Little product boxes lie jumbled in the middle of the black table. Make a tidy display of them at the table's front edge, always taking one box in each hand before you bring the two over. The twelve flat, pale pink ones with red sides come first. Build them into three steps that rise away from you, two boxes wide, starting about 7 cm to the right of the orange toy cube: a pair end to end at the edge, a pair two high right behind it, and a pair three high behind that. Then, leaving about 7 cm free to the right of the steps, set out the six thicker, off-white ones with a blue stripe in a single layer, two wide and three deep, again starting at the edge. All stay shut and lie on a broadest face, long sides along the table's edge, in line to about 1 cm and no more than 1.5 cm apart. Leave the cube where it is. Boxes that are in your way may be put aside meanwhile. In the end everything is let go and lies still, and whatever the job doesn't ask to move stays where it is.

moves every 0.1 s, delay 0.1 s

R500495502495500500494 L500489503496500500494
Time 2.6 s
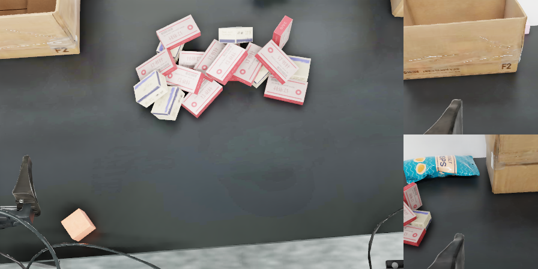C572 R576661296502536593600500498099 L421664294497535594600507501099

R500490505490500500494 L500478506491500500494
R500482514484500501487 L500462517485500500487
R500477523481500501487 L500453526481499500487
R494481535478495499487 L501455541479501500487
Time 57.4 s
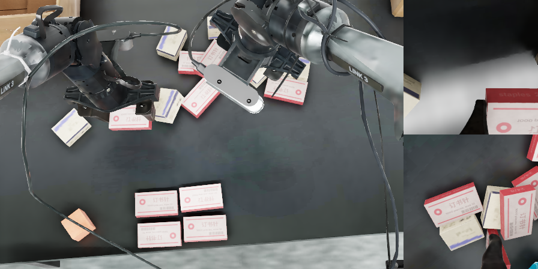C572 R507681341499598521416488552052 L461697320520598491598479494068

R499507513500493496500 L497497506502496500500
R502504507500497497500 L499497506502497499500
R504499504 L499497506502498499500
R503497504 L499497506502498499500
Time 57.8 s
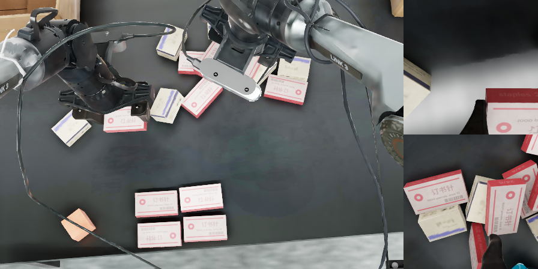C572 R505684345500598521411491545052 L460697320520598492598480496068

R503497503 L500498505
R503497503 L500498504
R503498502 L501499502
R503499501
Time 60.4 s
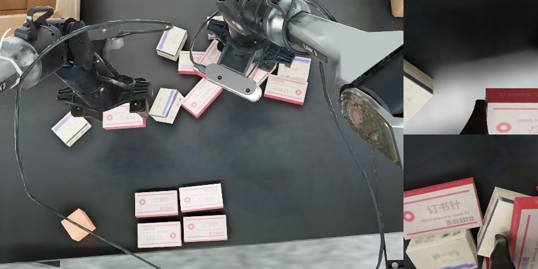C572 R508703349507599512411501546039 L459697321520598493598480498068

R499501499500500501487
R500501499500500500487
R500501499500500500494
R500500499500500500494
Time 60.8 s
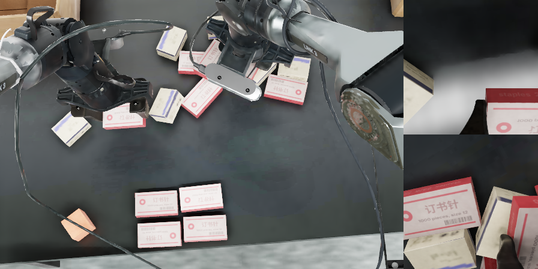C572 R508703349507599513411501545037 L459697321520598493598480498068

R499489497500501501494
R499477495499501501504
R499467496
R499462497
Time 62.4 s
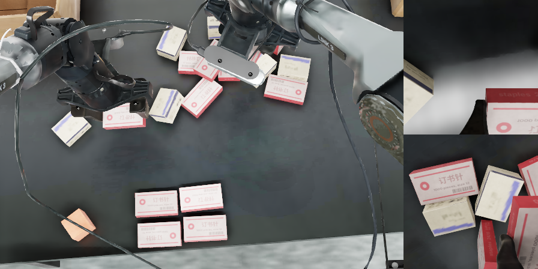C572 R508688349507599513411500545038 L459697321520598493598480498068

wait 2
R499500501501504501500 L504501491499499502500
R499500502502509503500 L510502483498499504500
R499500502503516506500 L516504467495498508500
R499500501503520508500 L518507453492497512500
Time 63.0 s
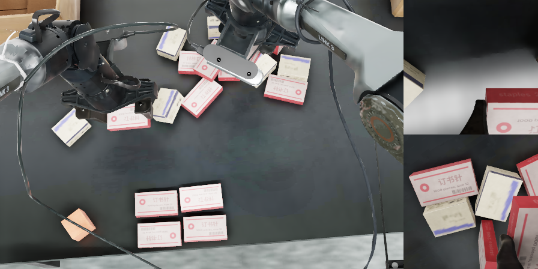C572 R508687349506599513414498551038 L463696318519598493598481501068

R500502501503523509500 L518510446491496514500
R500504501502523509500 L516512446491496514500
R499504501502520508500 L509516458492497511500
R499504501502517507500 L503520471494498509500
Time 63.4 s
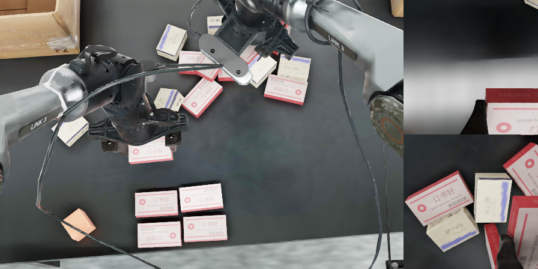C572 R508687350501599515427491567038 L471698306509599488599492506068

R499503500501511504500 L497517483496500506500
R500503501501506503500 L493514489497501505500
R500503500501503501500 L493509492498501504500
R500503500 L493508493498501503500
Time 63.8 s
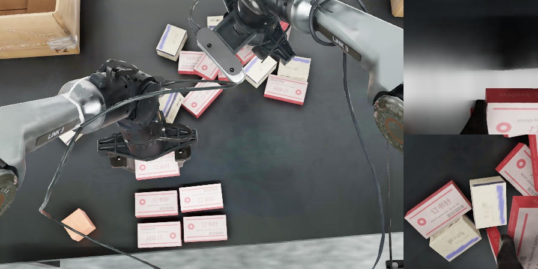C572 R508686350499599516435488575038 L473700302506599486600496508068

R500503501 L493508493497502503500
R500503500 L493508493497502503500
R500503500 L494506494498502503500
R500502500 L496504496
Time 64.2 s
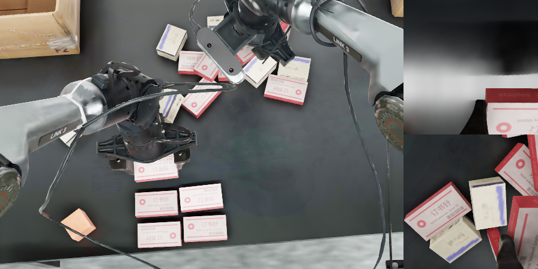C572 R508687350499599516436487576038 L472702300504599484600498508068

L498502498
hold
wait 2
L501506500
L502513499499500499500
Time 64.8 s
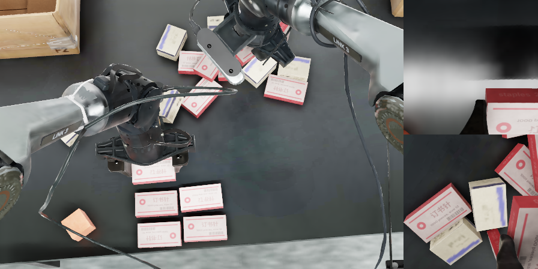C572 R508687350498599516436487576038 L471703300502599483600499507068

L502516499
L502516500
L503513500
L503511500
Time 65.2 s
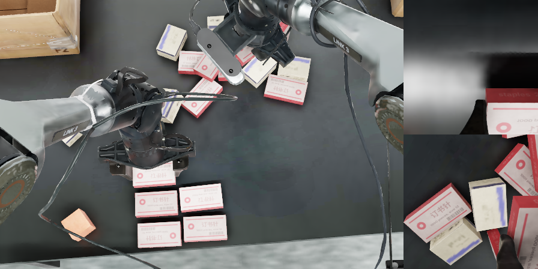C572 R508687350498599516436487576038 L471708300502598483600499506068

L501506501
L500503501501499500500
L500500501501499500514
hold
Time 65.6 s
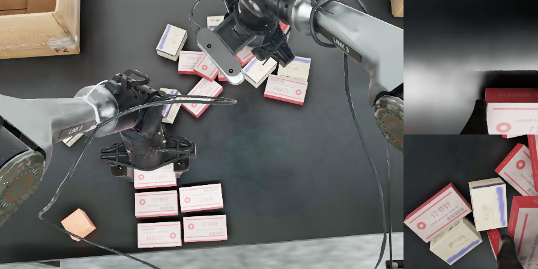C572 R508687350498599516436487576038 L471710300502599483600499505072

L501500501500499499496
L501499501500499499491
L501487503501500499500
L501475505502501500500
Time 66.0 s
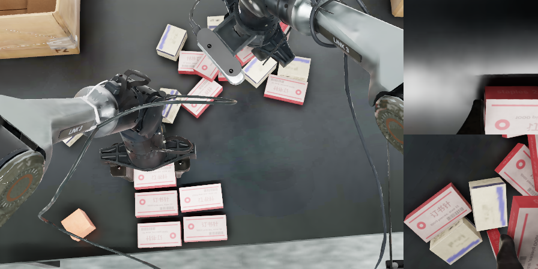C572 R508687350499599516436487576038 L471710300502599483600499505071

L493471512
L484472517502502499500
R507502494499502500500 L473476531504508497494
R514503488498504500500 L465478543507514496494
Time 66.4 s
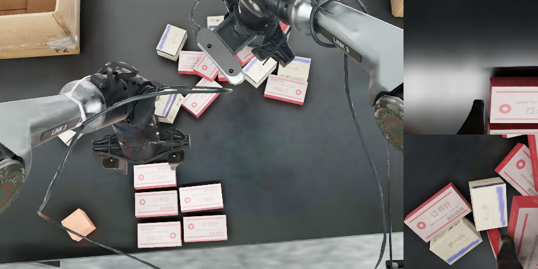C572 R508687350499599516436487576038 L468703302502599485600499504069

R526506476498508499500 L471475559511521495487
R534508469497511499500 L479472569514527495487
R533511454496518498500 L501470573515529495491
R528513444495523498500 L518472571514529497500
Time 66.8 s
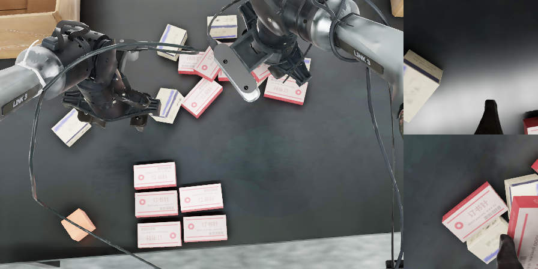C572 R517689341501599513443490581038 L459697321505600496598494482054

R501513441495526497500 L534477565512525498500
R475513442495526497500 L543479559510522499500
R454510450496522497500 L547482549508518500500
R447509455496520497500 L546484542506515500500
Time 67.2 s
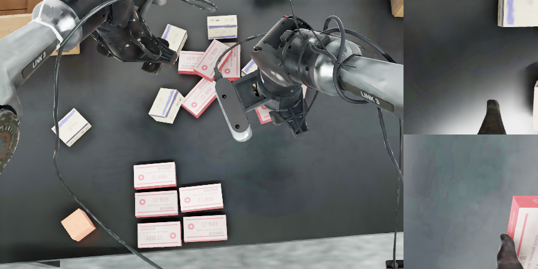C572 R514693322507599508469495595038 L471690345509599509589496454052

R451509464496516496500 L537487530504511501500
R454507471496514496500 L529489522503508501500
R461506476496511497500 L515492512502504501500
R466507479497509497500 L507494506
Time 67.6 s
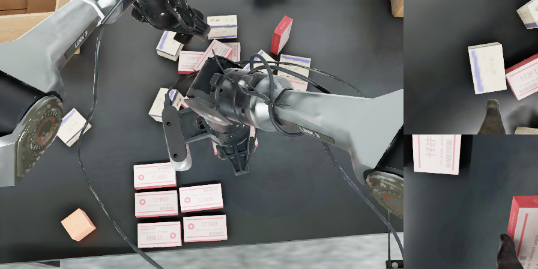C572 R500695313511599505480497598038 L480688353509599512584498446052

R472507481497508497500 L502496503
R476508484497507498500 L501495502
R481510485497506498500 L501495502
R486512486497505498500 L501495502
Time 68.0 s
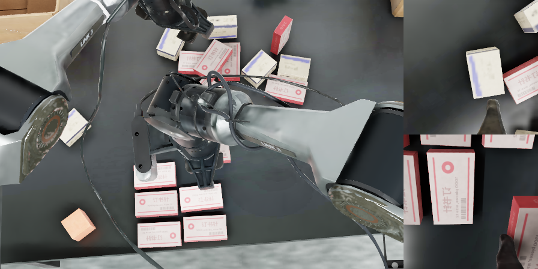C572 R490697309512599504488498599038 L481687354509599512584499445052

R493513489497504498500 L501496502
R498514491498503499500 L500497501
R500510494 L500499500
R500507496
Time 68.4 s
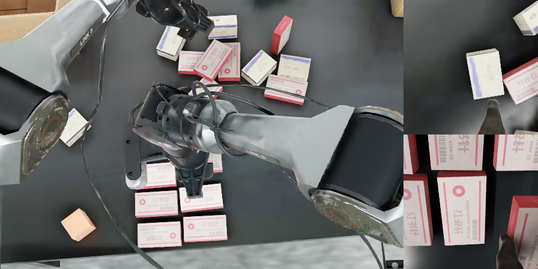C572 R488700306514599502491499600038 L481687354509599512583499445052

R501506496
R501505496
R501505495
R501505495
R501504496
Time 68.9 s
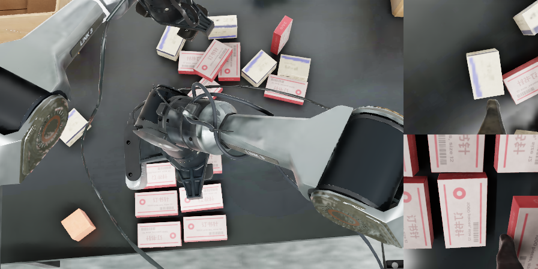C572 R488700306514599502491499600038 L481687354509599512583499445052

R501503497
R501502499
hold
hold
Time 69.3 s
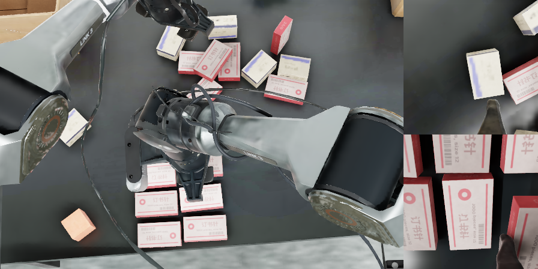C572 R488701305514599501492500600038 L481687354509599512583499445052

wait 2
R501507503
R502513507501500499500
R502517506
R502516505
R501513505
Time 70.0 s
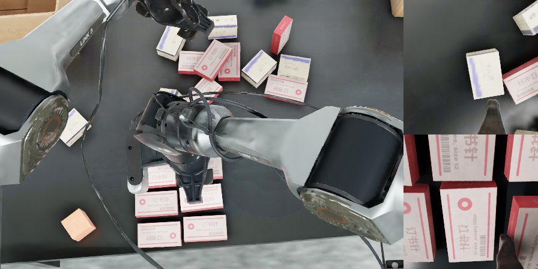C572 R488705305515599501492501600038 L481687354509599512583499445052

R502511505
R501507503
R499503500500499500500
R499500501500499500514
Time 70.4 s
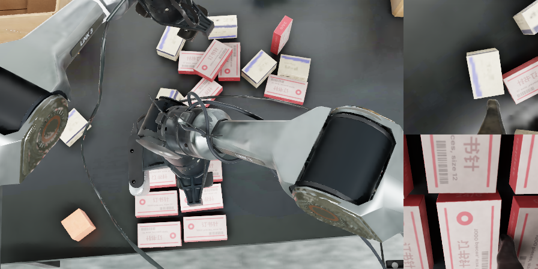C572 R488709305515599500492501600038 L481687354509599512583499445052

hold
R500500502500500500496
R500500502500500500491
R498487501
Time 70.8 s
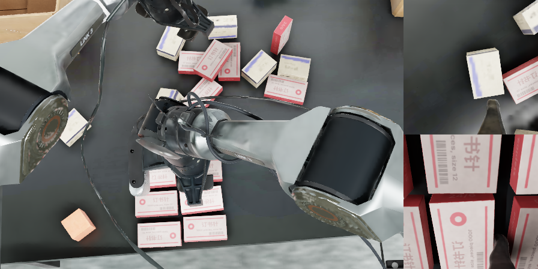C572 R488709305515599500492501600041 L481687354509599512583499445052

R496475500500500502500
R504468501499498502500 L508496495
R514464501499496502500 L516493490
R526468501499490503515 L527490482
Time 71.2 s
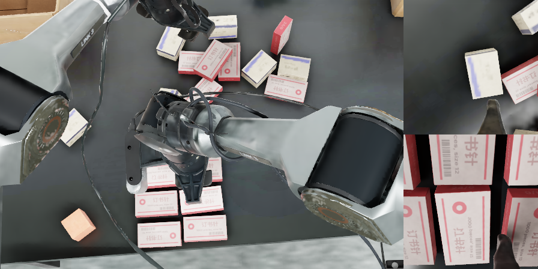C572 R488702305512599501490500600041 L483687353509599512583500444052

R535473501500485503515 L533487477
R533480500500485502507 L528496481
R526485501501487502500 L520505488
R515491502501492502500 L509505496
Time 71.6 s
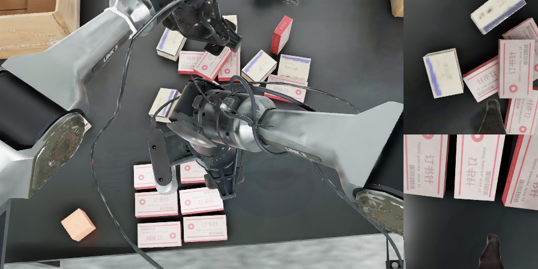C572 R499694304511599501476502597055 L493685346509599512582500442052

R508495502501496501500 L503504501
R503496503 L499505502
R501497503 L499505502
R501497503 L499505502
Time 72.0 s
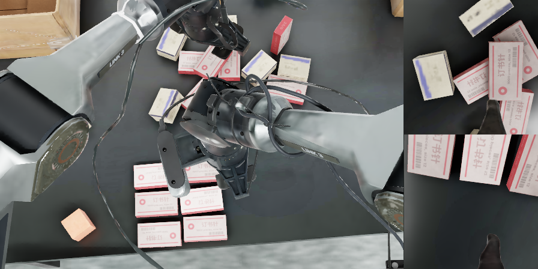C572 R500694304510599501474502596055 L494685346509599513582500443052

R501497503 L498505502
R501497502 L499504502
R501498502 L499502501
hold
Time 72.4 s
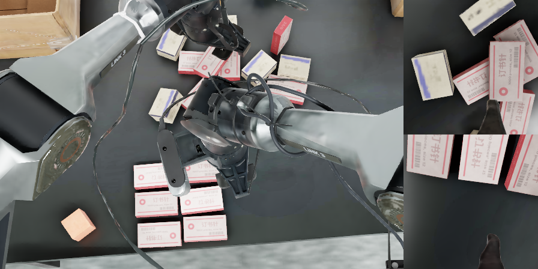C572 R500693304509600501473501596055 L494687346509599512583500444052

hold
hold
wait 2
L501512501
L501524502
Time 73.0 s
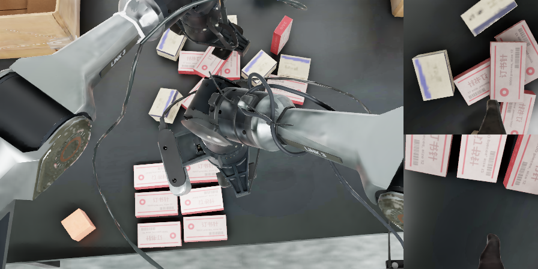C572 R500693305510600502473501596055 L494687347509599512583500444052

L501537503
L501544503
L502538503
L502531503
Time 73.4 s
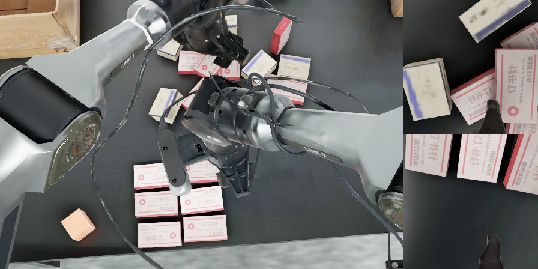C572 R500693305510600502473501596055 L494698348509599512583500444052

L501520506
L500514508501499499500
L501509504
L503504500500501499500
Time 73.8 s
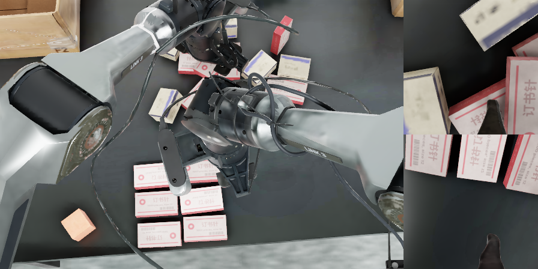C572 R500693305510600502473501596055 L494706349509599512583500445052

L503501498
L502500497
L502500497499501500495
L502501497499501500495
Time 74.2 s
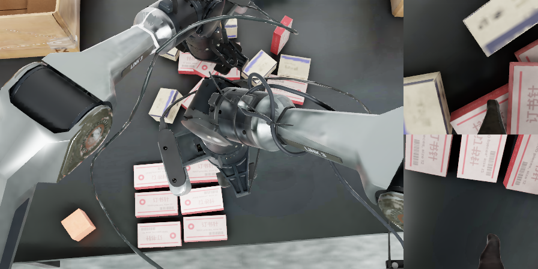C572 R500693305510600502473501596055 L494706349509599513583499445050

L502500498499501500494
L502500498
L501500498500500500487
L501500498500500500487
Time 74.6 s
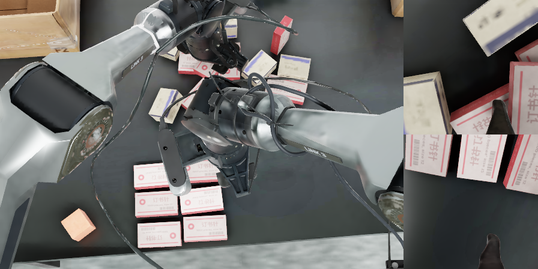C572 R500693305510600502473501596055 L494706349509599512583500445041

L501500499500500500487
L501499499500500500487
L500499499500500500494
L500500499500500500494
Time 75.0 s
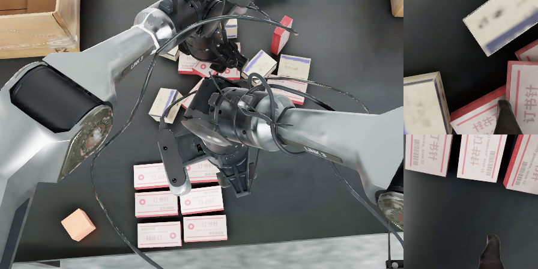C572 R500693305510600502473501596055 L494706349509599512583500445037

L501485500500500500494
L502470501501500499504
L491467497500500499500
L481468495499501499500
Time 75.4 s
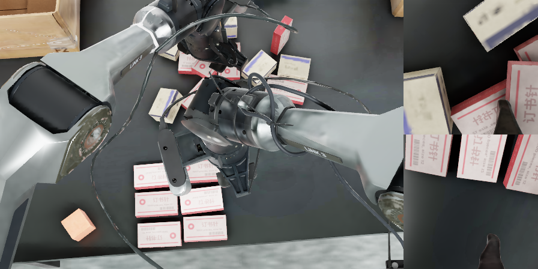C572 R500693305510600502473501596055 L494702348508599511583500445037

R507499505500497501500 L461480490500504500500
R514498510500495501500 L442491485500507501500
R524496520500490503500 L430496481501510500500
R530494527501486504500 L428495481502512499500
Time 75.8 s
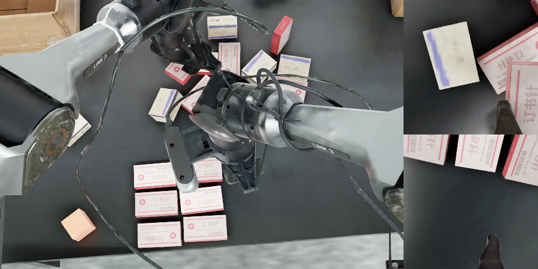C572 R503693307509600502470501595055 L481698343508599509580499440037

R524490541501477506500 L428494479503514499500
R514488551502471507500 L429495477503516499500
R488487551502470507500 L430496472502520499500
R465487548502473507500 L431497468502523500500
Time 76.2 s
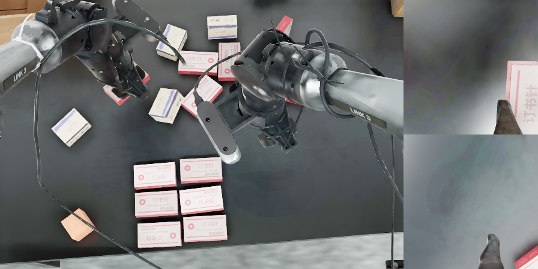C572 R510688323501600505443496582055 L453697332510599506568498426037

R454491535501479505500 L445497464502529500500
R453495524500483504500 L459498462502533499500
R459499516499488502500 L482498467502529499500
R461501513499490502500 L499498472502524499500
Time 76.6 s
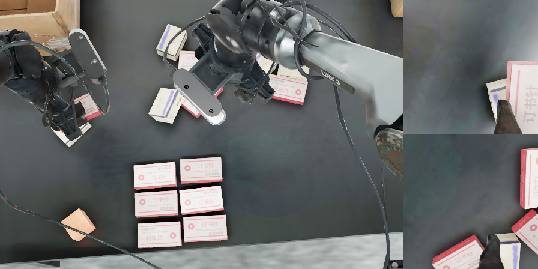C572 R497686334494599508429490570055 L438696321512599503544497410037

R471508508498494501500 L504498484502513499500
R479513504498496501500 L504498494502507499500
R487512499498498501500 L502498499502502499500
R492507497 L501498501
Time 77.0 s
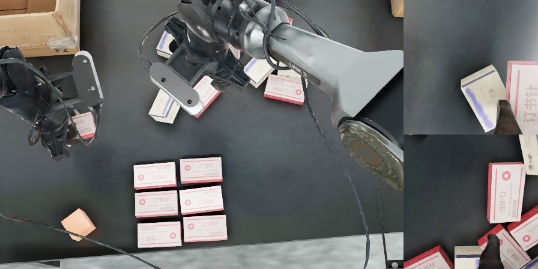C572 R489689337493599508424490565055 L438696315513599501529497404037

R492502497
R493501497
R493501497
R493501497
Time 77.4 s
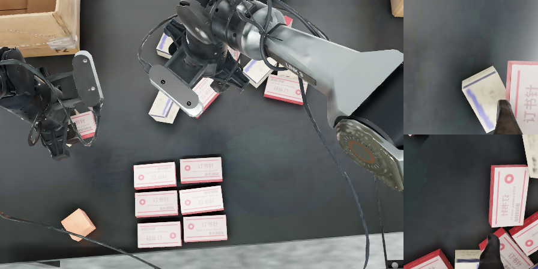C572 R488689337493599507424490564055 L438696315514599502529498404037

R495501498
R497500499
hold
hold
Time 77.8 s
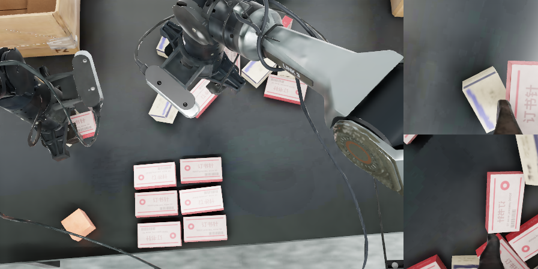C572 R487689337492599507424490564055 L438696316514599503529499404037

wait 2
R501513498497500497500
R502525497494501494500
R503537496493501493500
R504542496492502492500
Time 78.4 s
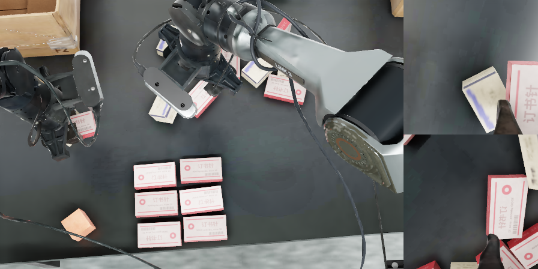C572 R487696337496600503424495564055 L438696316514599503529499404037

R503538498495501495500
R502531499498501498500
R501522500
R500518501
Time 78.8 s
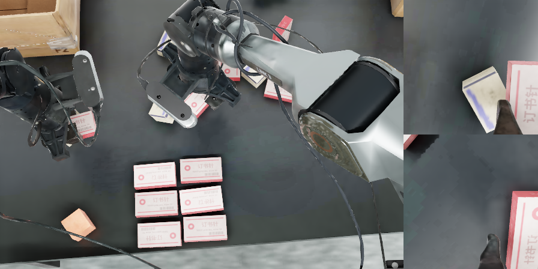C572 R487707336500600498424501564055 L438696316514599503529499404037

R500511501
R500505502501501500500
R501502501501501500494
R501500501501501500494
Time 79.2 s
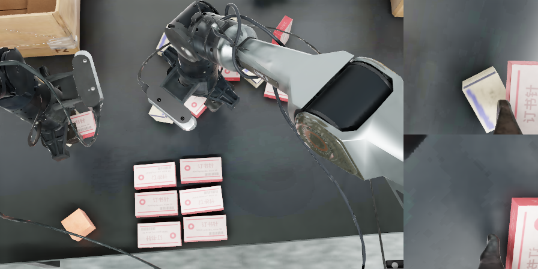C572 R487710336500600499424501564053 L438696316514599503529499404037

R501500501500501500487
R501501501500501500487
R501501501500500500487
R501500501501501500487
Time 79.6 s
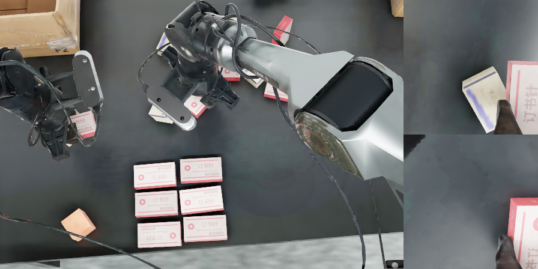C572 R487710336499600499424500564038 L438696316514599503529499404037

R501500501500501500487
R501500500500501500494
R504494495501501500494
R506488490501501501494
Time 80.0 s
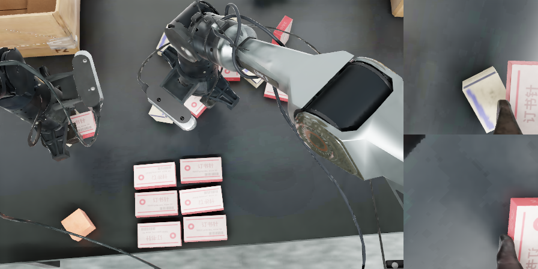C572 R487710336499600499424500565038 L438696316514599503529499404037

R507481489500501500504
R505475491500500499500
R502471496
R502469497
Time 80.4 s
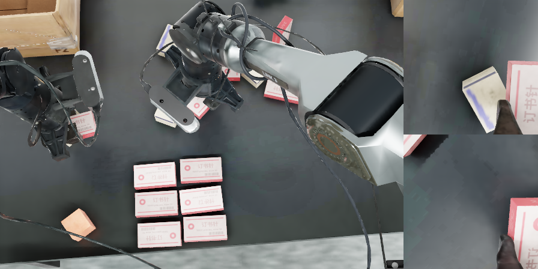C572 R488704334499600500425499566038 L438696316514599503529499404037

R502472498
R501474499500499500500
R500482499
R500489499
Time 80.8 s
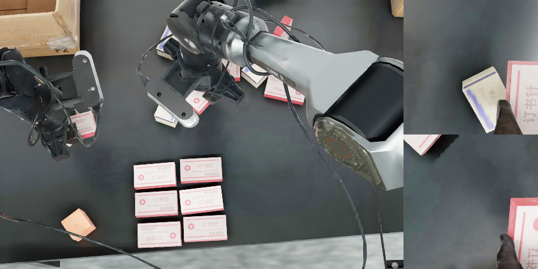C572 R488698334499600499425500566038 L438696316514599503529499404037

R501493500
R501493500
R501493500
R501493499
R500494500
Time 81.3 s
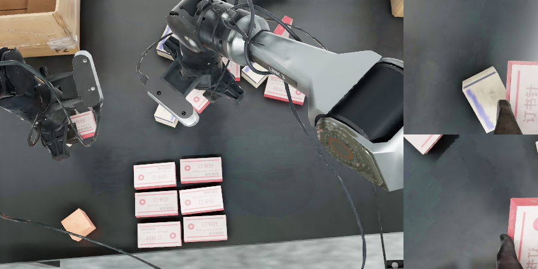C572 R489696333499600499425500566038 L438696316514599503529499404037

R500496500
hold
hold
hold
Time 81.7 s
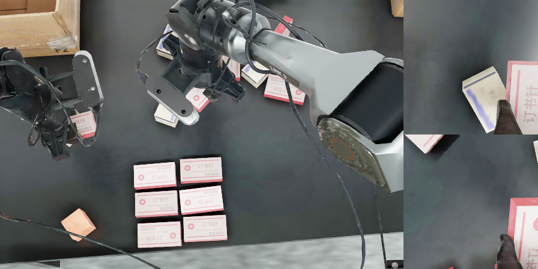C572 R488695334499600499424500565038 L438696316514599503529499404037

hold
R508501502500502500500 L508500492500501500500
R517501505500504500500 L517500485500503500500
R529502507500507500500 L531499472500506500500
R539504510500510500500 L541499464500507500500
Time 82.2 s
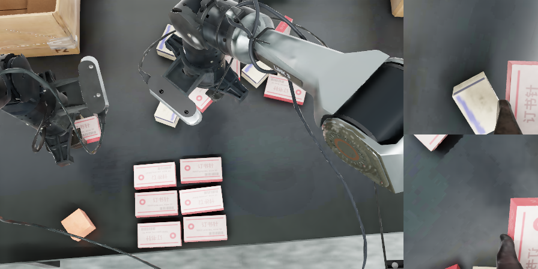C572 R492695333500600498426501567038 L443696311514599502524499403037

R537504511501509501500 L550498455500509499500
R531504509501508501500 L554498450500511499500
R518503506501505501500 L552499452500510499500
R508503504 L548500456500508500500
